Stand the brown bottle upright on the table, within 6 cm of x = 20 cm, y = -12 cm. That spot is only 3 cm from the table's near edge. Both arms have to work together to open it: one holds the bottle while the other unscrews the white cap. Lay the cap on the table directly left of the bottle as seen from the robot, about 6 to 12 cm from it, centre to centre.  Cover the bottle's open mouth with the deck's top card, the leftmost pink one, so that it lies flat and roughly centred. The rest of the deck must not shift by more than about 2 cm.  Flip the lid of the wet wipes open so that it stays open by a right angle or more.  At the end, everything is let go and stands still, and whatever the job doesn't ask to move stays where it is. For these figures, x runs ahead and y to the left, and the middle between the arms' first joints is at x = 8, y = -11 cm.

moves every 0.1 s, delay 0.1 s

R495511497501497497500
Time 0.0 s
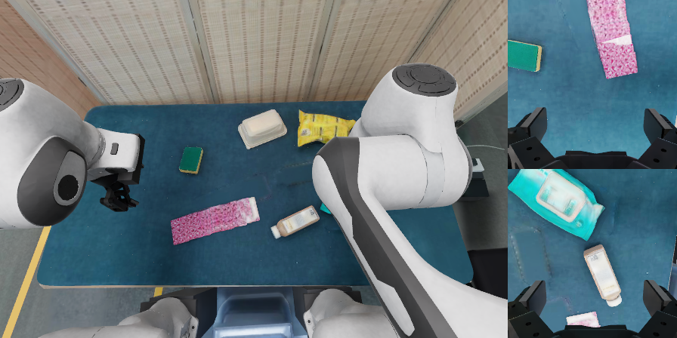C568 R549643298502600495505494400085e554554184 L426637297502600502503502400085e429554177

R490521495502495495500
R482538491504492491500
R480546489505490489500
R477551487505489487500
R477551488505489488500
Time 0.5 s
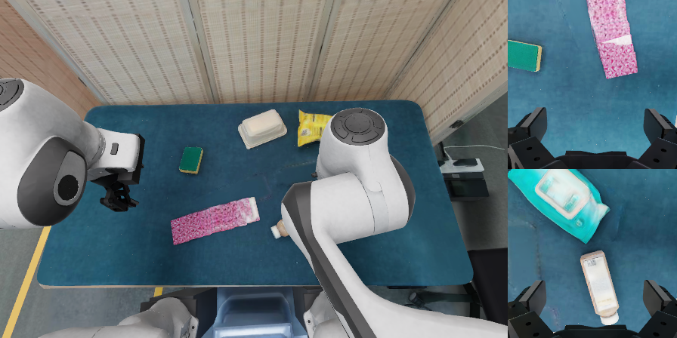C568 R542658294516599501518498402085e553554184 L426637297502600502503502400085e429554177

R477549490505489488500
R477550490505489488500
R479544491505490489500
R481539493504492491500
R489527497503494493500
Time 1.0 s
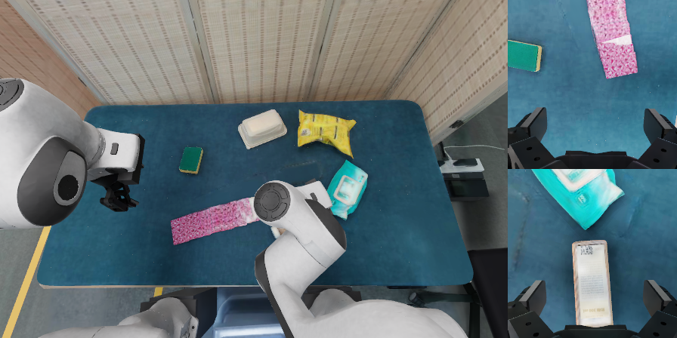C568 R531681288533594513536500407085e547550194 L426637297502600502503502400085e429554177

R491521497502496495500
R495509500502498498500
R498503501
hold
hold
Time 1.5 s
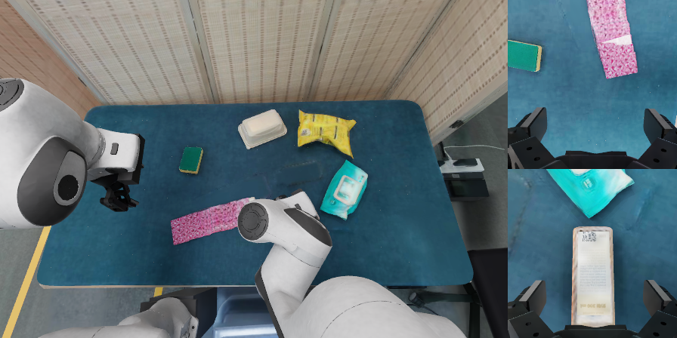C568 R527690286538591518542501409085e540548205 L426637297502600502503502400085e429554177

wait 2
R502514502500500500494
R504528502500500500494
R503531502
R501525504499500501493
R501518505501500499493
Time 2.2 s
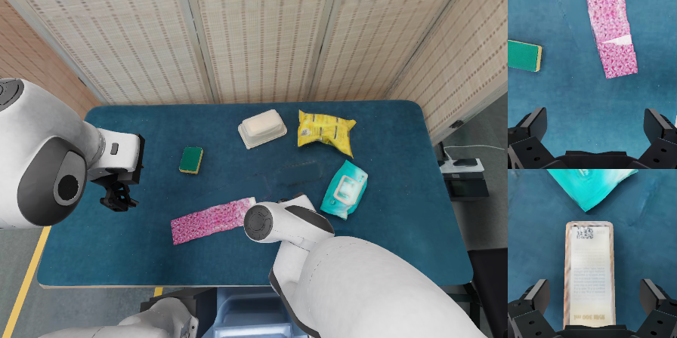C568 R529699287538591518542500409078e538548219 L426637297502600502503502400085e429554177

R500519501500500500495
R501516502
R500511504
R499508501
R499507501
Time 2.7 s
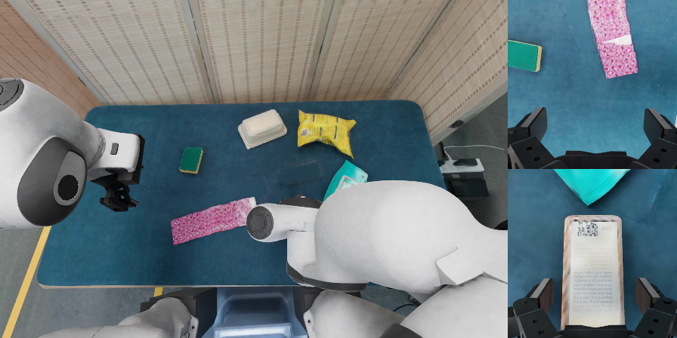C568 R530707287538591518542500409072e544549237 L426637297502600502503502400085e429554177

R500506502
R500508501
R501508502
R500505501
R499503501501500500460
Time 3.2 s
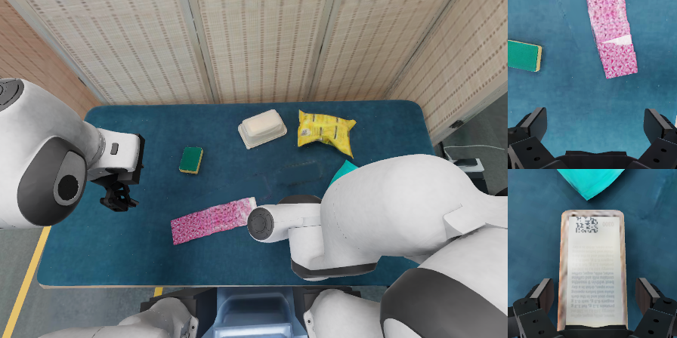C568 R530710288538591518542500409072e548551245 L426637297502600502503502400085e429554177

R499502501501500500460
R499502501500500500460
R499502500499501500460
R499501501500501499460
R499501500500500499460
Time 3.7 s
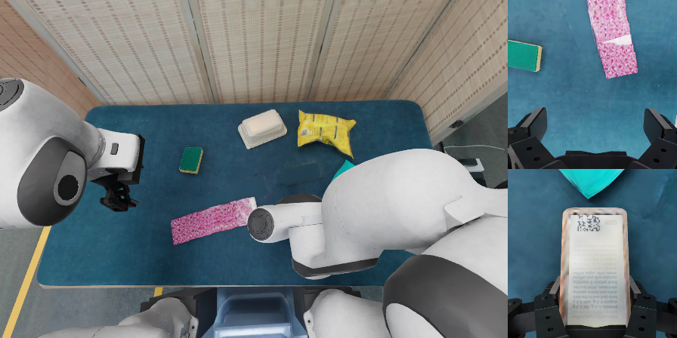C568 R530711288538591518542500409049e549551247 L426637297502600502503502400085e429554177

R499501500500500500460
R499501500500500500460
hold
R496487500497500504490
R492473501495499508490
R485453501491497515490
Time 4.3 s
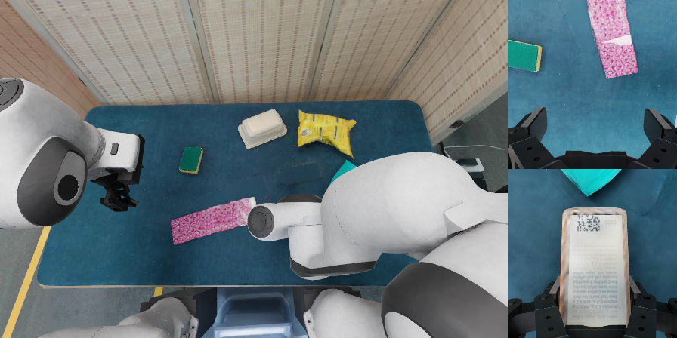C568 R529708288535592515542499409048e548551243 L426637297502600502503502400085e429554177

R480444496488496519490e494492390
R467448487481495529490e528496416 L510504491500503500500
R459446486478493539490e546497429 L520508483500506500500
R447454474475491547490e552498448 L533512472500509500494
R438465462473490552490e552499472 L536514468500510501494
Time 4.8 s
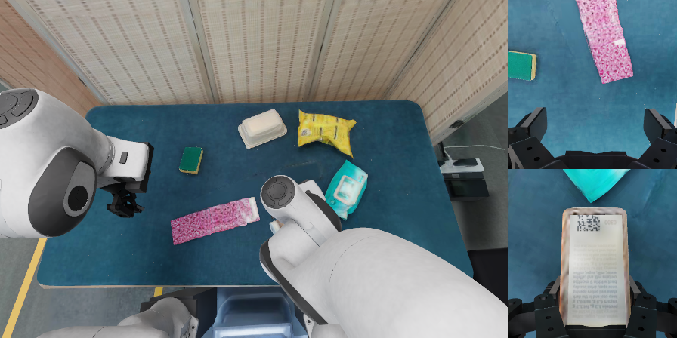C568 R527695287521598501545492411049e543547217 L431640292502600502496502400084e428556173

R434473459472490554490e544499496 L538515467499510501492
R436478461473491553490e532499515 L537515467499510500500
R442482465475492549490e516499531 L537514468500510500493
R452487471478494542490e501500544 L537514468500510500495
R463499476481495533490 L537515470500509501494
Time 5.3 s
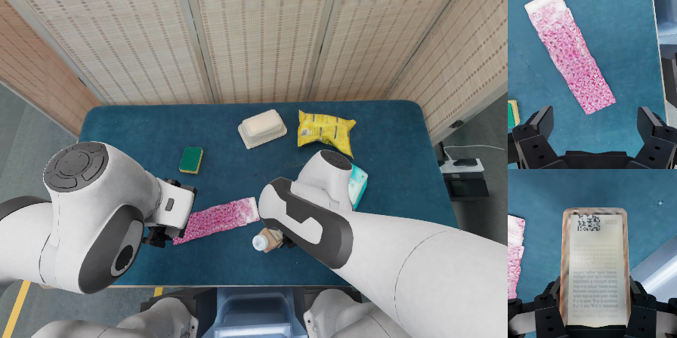C568 R506686271460583462561493421049e554547219 L450647276501600501477501403072e421564161

R469507477483495526490 L537515472499509500500
R471518476486496521490 L537515476500508500500
R473524477488497519490 L537516479500507500500
R481524483493498513490 L536517483500506500500
R486518489495499509490 L537517485500506500500
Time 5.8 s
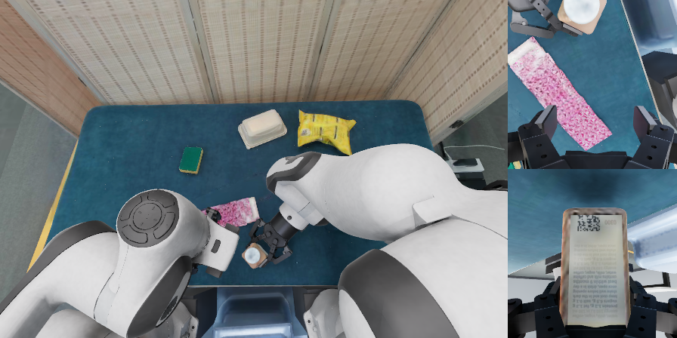C568 R492694257436548440568498427049e541552247 L469654263500600500462500408068e413567160

R493509499499500503490 L536517487500506500500
R496505500 L537517487500505500500
R498505501 L530514490499504500500
R497503501 L524511493500503500500
R497501500 L511504496e508497503
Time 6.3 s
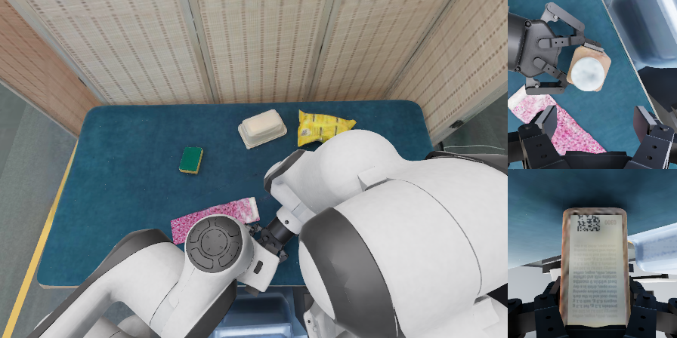C568 R490699256435544438569499427049e535558257 L486662257500600500453500412068e414559170

R498501501 L504501498e504501497
R498501501
R498501501
R498501501
R498501500
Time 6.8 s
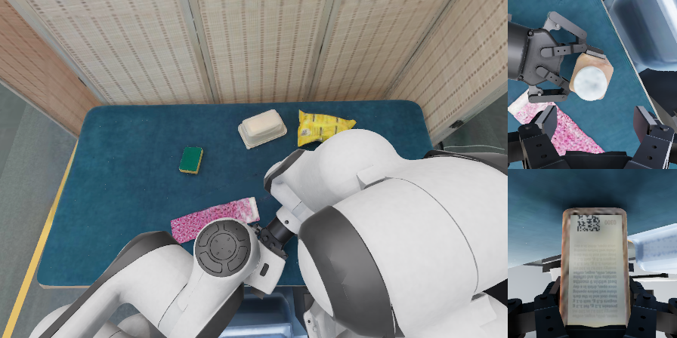C568 R490699256434543438569500427049e535558257 L488663257500600501452501412068e416559170

hold
hold
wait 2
L504512500
L507520500
L508524500
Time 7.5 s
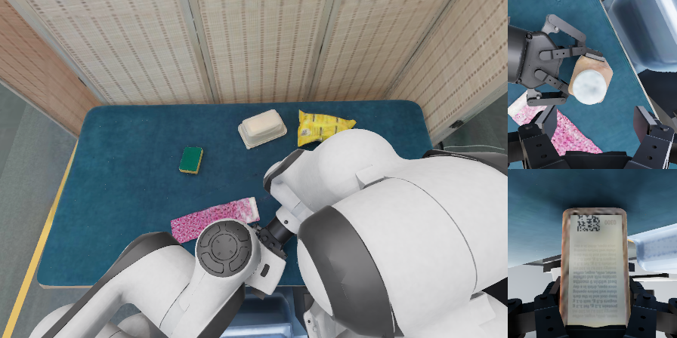C568 R490699256434543438568500427049e535558257 L489665256500600500452500412068e417558171

L505512501
L504508501
L503510501
L504513501
L503510501
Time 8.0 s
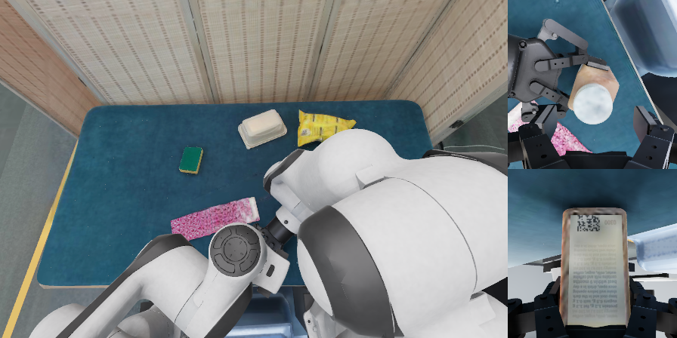C568 R490699256434543438568500427049e535558257 L491672256500600500452500412068e421554177

L503507500
L502507500
L501508501
L500506501
L500504501500500500460e506500499
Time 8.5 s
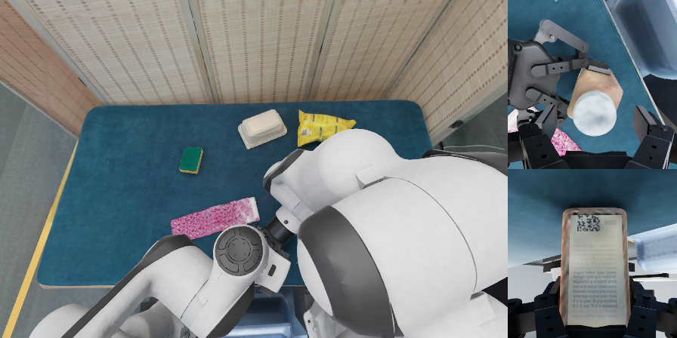C568 R490699256434543438568500427049e535558257 L491676257500600500452500412068e424553181

L501503500500500500460e506501498
L501502501500500500460
L501500501500500500460
L501500501500500500460
L500501500500500500463
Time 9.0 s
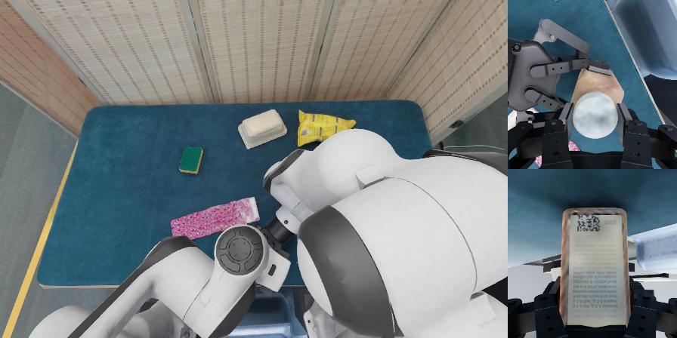C568 R490699256434543438568500427049e535558257 L492677257500600500452500412037e425553180

L500501500500500500463
L500501500500500500463
L500500500500497500490
L500499500500493500490
L500498500500486500490
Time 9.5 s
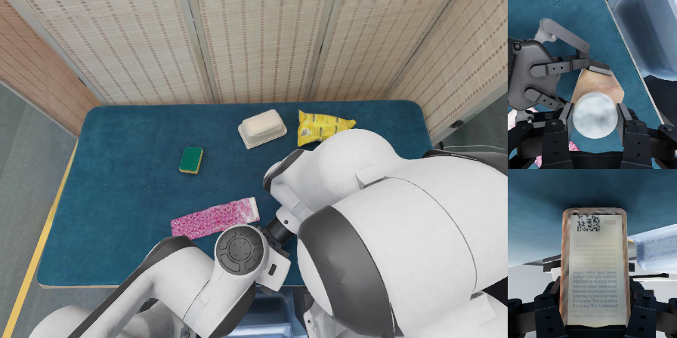C568 R490699256434543438569500427049e535558257 L492677257500600500455500411037e426553180

L500498500500482500490
L500497500501476500490
L500497500501471500490
L500497500501465500490
L500496500500460500490
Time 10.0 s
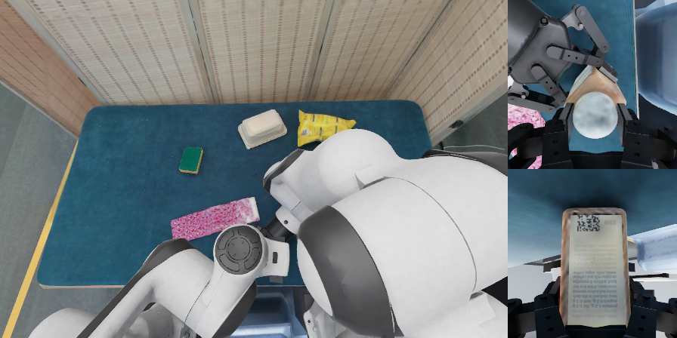C568 R490699256434543438568500427049e535558257 L492677257500600500497500400037e428554177

L500496500500458501490
L501496500500457501490
L501496500501456501490e513515475
L501495500501456500490e513518473
L501496500501457500490
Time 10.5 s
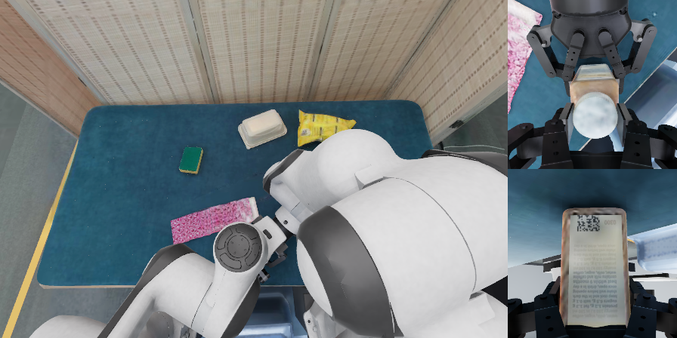C568 R489699256434543438568500427049e535558257 L491676257500600499570500428037e433558170

L501497500501456500490
L501498500500456501490
L501497500501456501490
L501498500501456500490
L501498500501457500490
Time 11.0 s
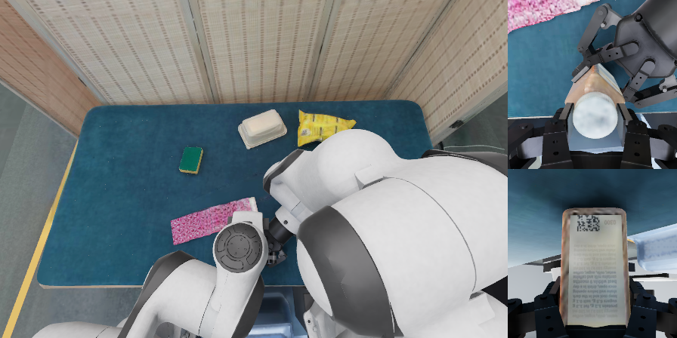C568 R490699256434543438568500427049e535558257 L491675257500600500600500503037e440566160

L501498500500457500490
L501498500500456500490e517524480
L502498500500461501490e515525481
L502498500501467501490
L502496500501483500490
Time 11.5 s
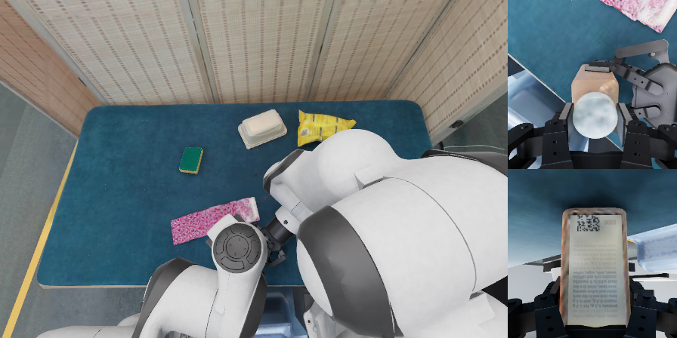C568 R490699256434543438568500427049e535558257 L491675257499600499569501572037e446575152

L502494500501496499490
L502494500
L501496500
L501498500
L501498500
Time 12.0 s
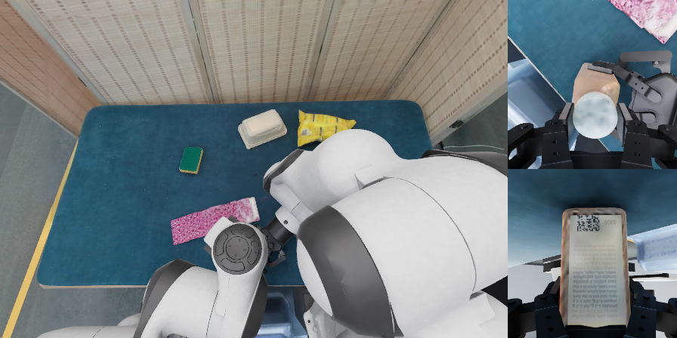C568 R490699256434543438568500427048e535558257 L491674257500600500562500578037e447578151

L501498500
L501498500
L501498500
hold
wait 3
R501501500500500500537 L499493500
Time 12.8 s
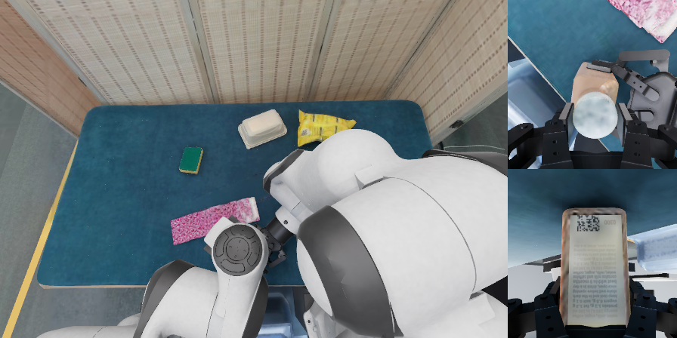C568 R490699256434543438568500427048e535558258 L492673257500600500562500578037e446578150

R501501500500500500537 L499486500
R501501500500500500537 L483485500495500502490
R499497500499500501529 L468491500490500503490
R498496501499500501521 L455497503486500503490
R499497500500500501513 L455498505486501502490
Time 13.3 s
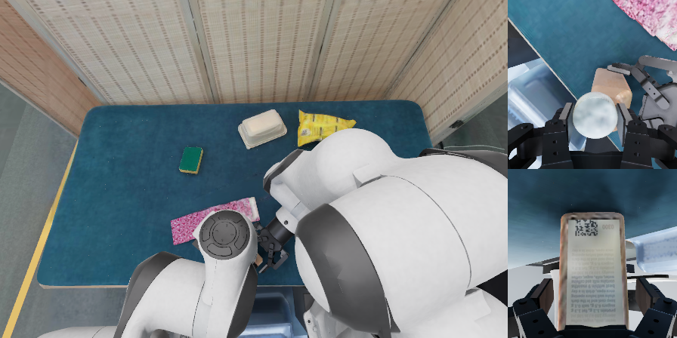C568 R490700256434543438568500427076e535559258 L484669256498600492562508578037e447577152

R509493508500501499500 L459507503487501503490e522482526
R519488517500502497500 L462515502488500503490e523482530
R530481528501505493500 L478531501493500502490
R533479531501506490500 L492540502497501500490
R536481534502510482487 L503547501
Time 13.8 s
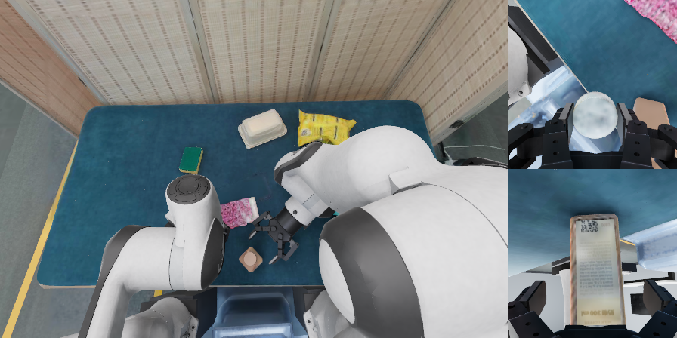C568 R498695264434548442564496424085e541555252 L467677258494596473561525575037e457567166

R537485535501513477487 L502547500
R537486535502515475480 L502545503
R536486534502515475489 L503545501e516482557
R536488535503515474479 L503542501e514486559
R535488534502514474487 L503539501
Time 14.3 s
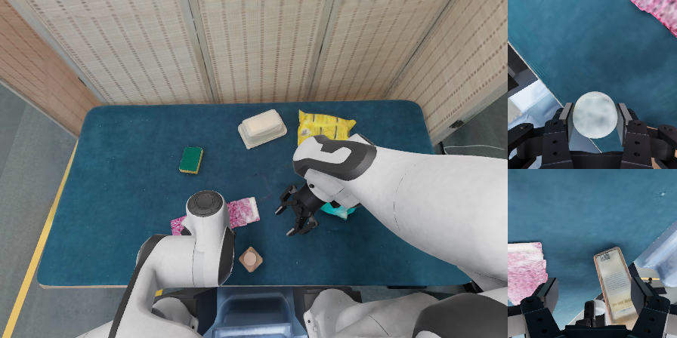C568 R517687284448576461536478410063e553548234 L468699257494596473562525575037e461557189

R536494532501515474479 L502527502
R536497532502515474486 L502518501
R535503529502515474483 L499511500
R534504528502515473490 L501509499e513507502
R535509527502515473483 L500504500e510505498
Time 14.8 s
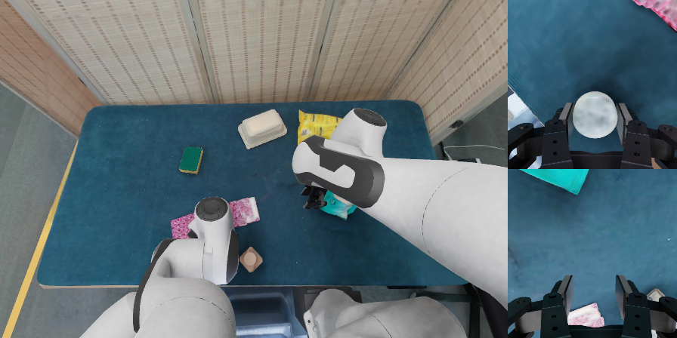C568 R535685301479595475497474403034e555547228 L469710258494596473562525575037e465555207

R536512527502515473490
R535514526502515474482 L500500499500500500517
R534513527502515474490 L500500499500500500517
R532512525502513476483 L500500499500500500517
R530511522501512477492 L500500499500500500511
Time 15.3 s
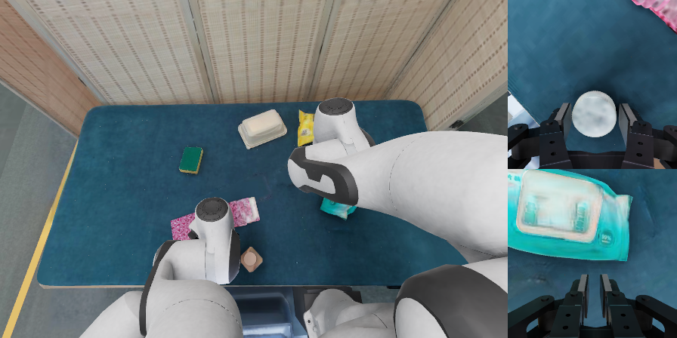C568 R552691315518596480461488409011e551549240 L469711258494596473562524575048e467556206

R516505513500507487493
R505501506500502496500 Le504503496
R498498499 Le505503496
R501499498
hold
